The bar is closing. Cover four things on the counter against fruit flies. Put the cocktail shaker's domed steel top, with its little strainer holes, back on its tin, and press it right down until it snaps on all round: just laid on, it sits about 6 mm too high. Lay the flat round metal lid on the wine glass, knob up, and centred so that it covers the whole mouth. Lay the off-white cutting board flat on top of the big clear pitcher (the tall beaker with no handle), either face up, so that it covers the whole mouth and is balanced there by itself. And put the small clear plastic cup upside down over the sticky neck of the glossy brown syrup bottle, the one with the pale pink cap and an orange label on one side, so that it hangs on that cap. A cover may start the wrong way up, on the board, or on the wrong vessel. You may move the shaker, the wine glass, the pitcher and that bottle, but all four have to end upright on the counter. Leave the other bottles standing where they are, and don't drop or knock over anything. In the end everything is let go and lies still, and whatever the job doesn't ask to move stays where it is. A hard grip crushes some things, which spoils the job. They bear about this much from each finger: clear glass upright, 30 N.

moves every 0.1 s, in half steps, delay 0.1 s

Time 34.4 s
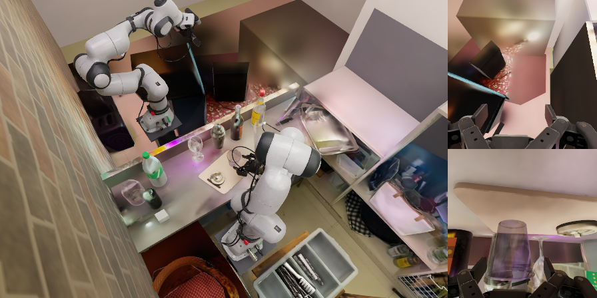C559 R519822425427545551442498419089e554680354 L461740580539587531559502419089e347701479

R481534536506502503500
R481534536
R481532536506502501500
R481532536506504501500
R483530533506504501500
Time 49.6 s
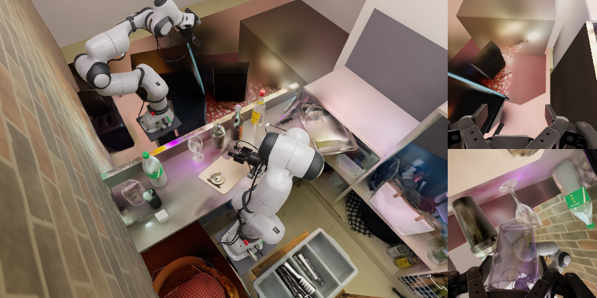C559 R509795428411505545459448425075e557680353 L461740580539587531559502419089e347701479

R502470528481502555500
R502468526479502554500
R502468526479502554500
R504468528481502555500
R503468530481502555500
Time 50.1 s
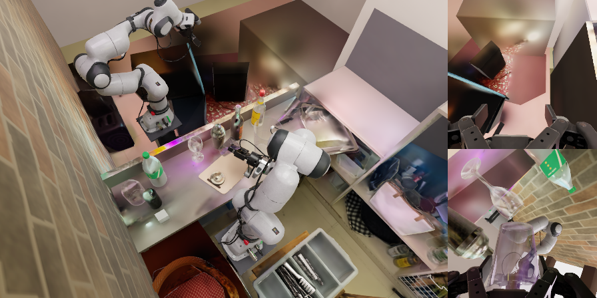C559 R507786429413482545481427434075e565686358 L461740580539587531559502419089e347701479

R503468532481504555500
R501468536479506554500
R501466538479508554500
R500466542477510554500
R501466540477510556500
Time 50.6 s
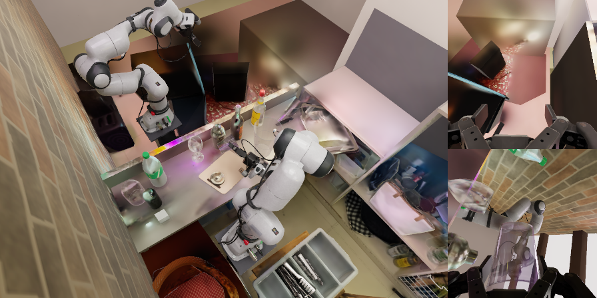C559 R505778428420461546509417445075e572691362 L461740580539587531559502419089e347701479

R501466538475510556500
R501466534475512556500
R503466538475512556500
R505464541475514554500
R510460551475514554500
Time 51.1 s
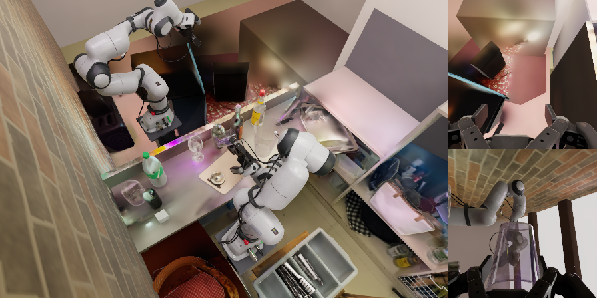C559 R503769430436443552538418457075e576696366 L461740580539587531559502419089e347701479

R513456559475514556500
R518450574475514556500
R523446584477514556500
R528440597477514556500
R531438603479514556500
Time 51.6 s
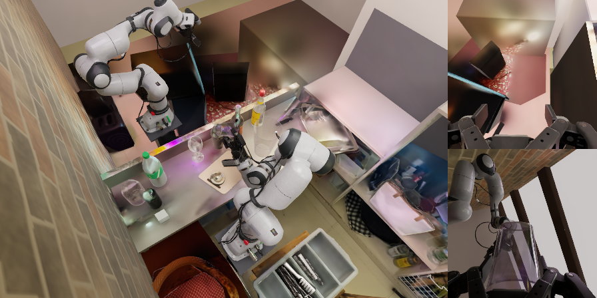C559 R504757440459432561563430466075e577699367 L461740580539587531559502419089e347701479

R535442603479514554500
R537450602477512554500
R542466600475510552500
R542480600474506550500
R544500598472502548500
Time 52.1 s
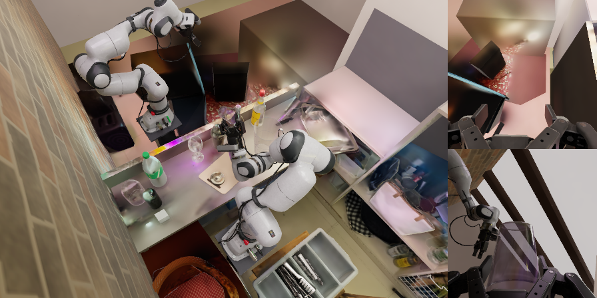C559 R507745453481430569582450471075e578698365 L461740580539587531559502419089e347701479

R546512598470500548500
R546522594470498546500
R546528592468496545500e579572491
R544530590468496545500e579574487
R546528590468496545500
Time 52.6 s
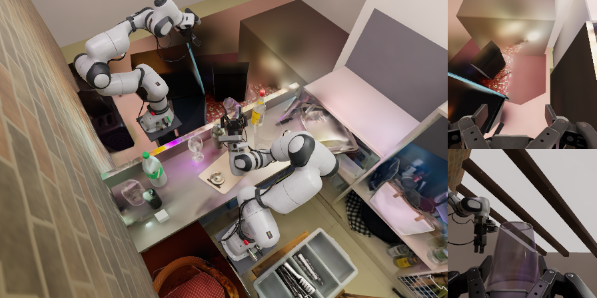C559 R512746465491438578593467484075e585702363 L461740580539587531559502419089e347701479

R540520572475500536500
R534518567477500532500e563570487
R531518565477498530500e559570487
R531518565477498530500
R529512555480502524500
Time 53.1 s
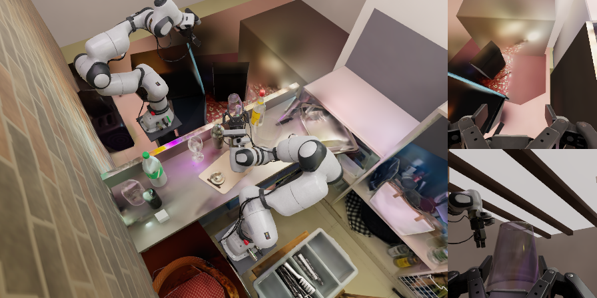C559 R516749472496445583598482493075e593709361 L461740580539587531559502419089e347701479

R528510551482504523500
R522510546482502521500e545564490
R520510546482502519500e545566490
R522510546482502519500
R526508546484502521500
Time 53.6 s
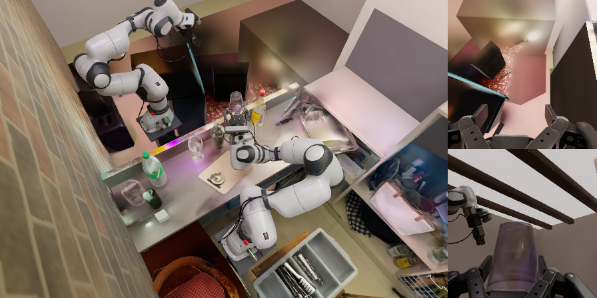C559 R518751477498451587599490497075e597714359 L461740580539587531559502419089e347701479

R526510544484502521500
R521506540487502517500e537564491
R517504536487504513500e531556493
R516502529489504511500
R516500527491504509500
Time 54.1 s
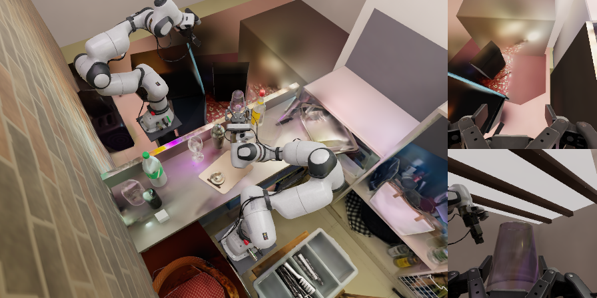C559 R520752480500454589600498499075e602720357 L461740580539587531559502419089e347701479

R514500525492506505500
R512498523492504503500
R510498521492506503500
R507500515494504501500
R503504506
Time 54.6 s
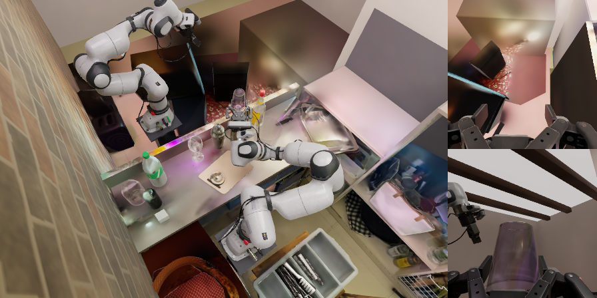C559 R521752483502457590600500498075e603723357 L461740580539587531559502419089e347701479

R500506502
R500506500
hold
hold
hold
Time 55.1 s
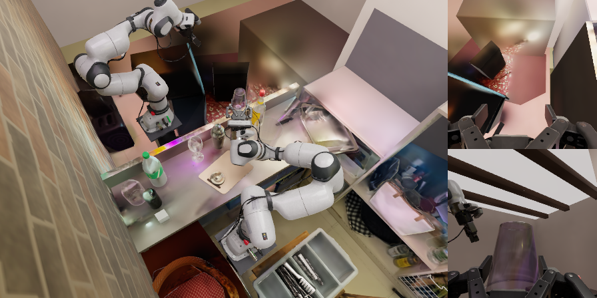C559 R522752484503458591600501497075e605726357 L461740580539587531559502419089e347701479

hold
R498524496
R499546494
R497566494
R493574493e497544536
R488570495508498501500e496552542
R488564497510498503500
